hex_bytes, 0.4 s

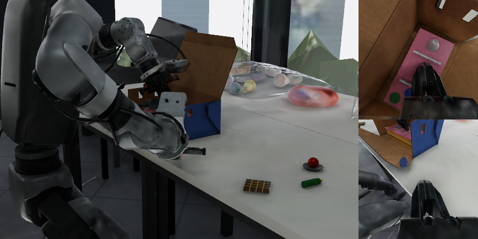R -2 297 855, 16 42 89, 99 -1 -17, 0. L -12 281 1074, 49 83 -27, -48 0 -88, 0. Camera 326, 0 27 96, 100 0 0

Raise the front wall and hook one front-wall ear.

7D370481D7A3817834FFF80080080080D7FF80BFFF
